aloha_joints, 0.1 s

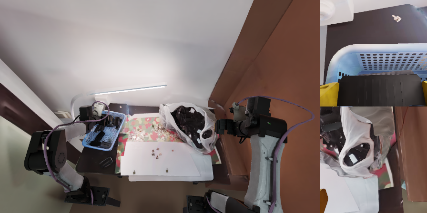R joints -13 77 97 -82 -5 -10, 277 -360 307, 47 -2 -88, -3 -100 0, 94. L joints 10 99 50 8 12 11, 444 351 81, 76 -8 -64, -12 -99 -2, 75. Camera -58 -58 851, 63 4 -78, 8 -100 2
[0.167, 1.729, 0.871, 0.143, 0.203, 0.198, 0.79, -0.231, 1.346, 1.697, -1.437, -0.090, -0.183, 1.00]

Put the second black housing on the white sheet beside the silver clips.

[0.165, 1.641, 0.870, 0.176, 0.201, 0.197, 0.68, -0.231, 1.346, 1.697, -1.437, -0.090, -0.183, 1.00]
